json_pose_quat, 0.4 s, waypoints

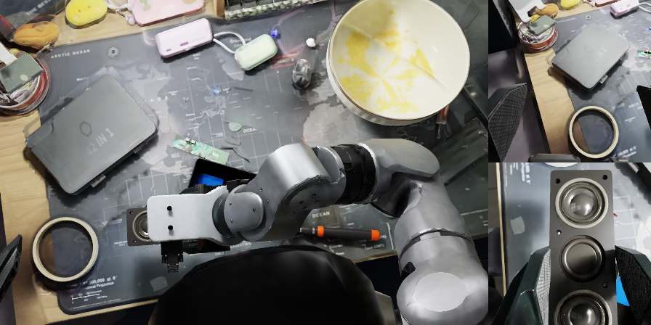R 140 82 76, 8 62 -78, 99 -12 0, 47. L 164 283 181, 75 -30 -59, -36 -93 1, 82. Camera 104 6 719, 15 -3 -99, -19 -98 0
{"right": {"position": [0.140, 0.082, 0.076], "rotation": [0.218, -0.706, -0.627, -0.246], "gripper": 0.047}, "left": {"position": [0.164, 0.283, 0.181], "rotation": [0.089, 0.878, -0.162, 0.442], "gripper": 0.082}}

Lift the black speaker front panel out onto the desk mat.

{"right": {"position": [0.131, 0.106, 0.046], "rotation": [0.207, -0.720, -0.616, -0.245], "gripper": 0.030}}
